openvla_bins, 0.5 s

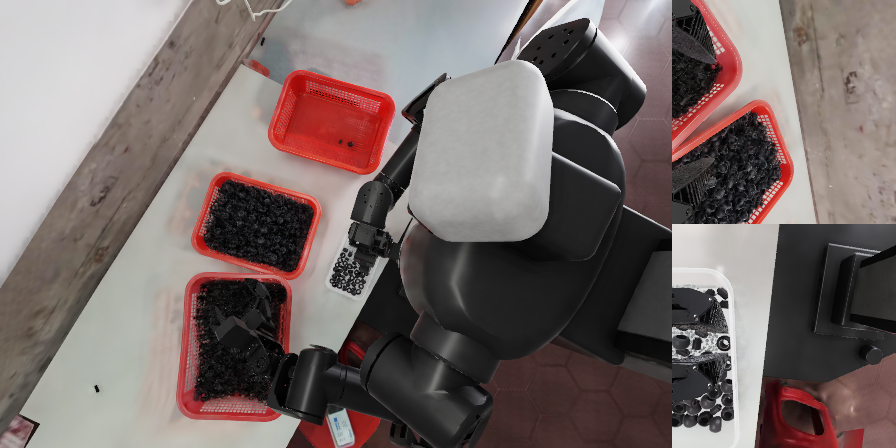R 100 124 1095, 9 39 91, -38 86 -34, 19. L -264 166 891, -57 -51 65, 72 -68 9, 92. Camera 1123, 0 -12 -99

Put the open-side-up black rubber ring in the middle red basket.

128 129 128 128 129 128 36 128 128 128 128 128 128 255
